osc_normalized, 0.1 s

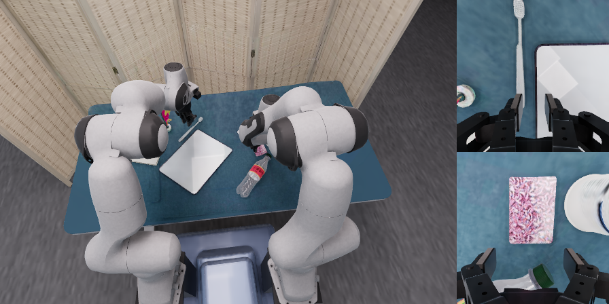R 500 -193 66, 1 1 -100, 28 -96 -1, 68. L 632 159 124, 0 0 -100, -63 -78 0, 24. Camera -166 -17 1122, 52 -1 -85, -5 -100 -2

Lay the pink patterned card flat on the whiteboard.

[-0.002, 0.000, -0.038, 0.000, 0.000, 0.000, -0.60, -0.001, 0.000, -0.002, 0.000, 0.000, 0.000, 0.43]
